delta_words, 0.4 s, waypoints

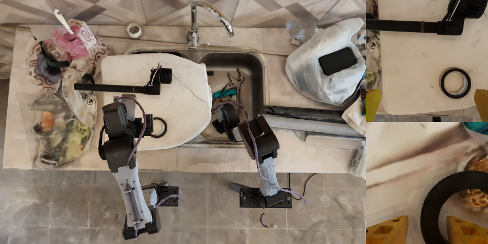R 172 1497 228, -25 90 36, 82 0 57, 37. L -171 1031 162, -1 87 49, 100 1 1, 94. Camera 1343, 0 99 14, 100 0 0

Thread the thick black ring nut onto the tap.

R left 2 up 3 away 11 tipaway 1 cw 1 tipleft 1 open 1
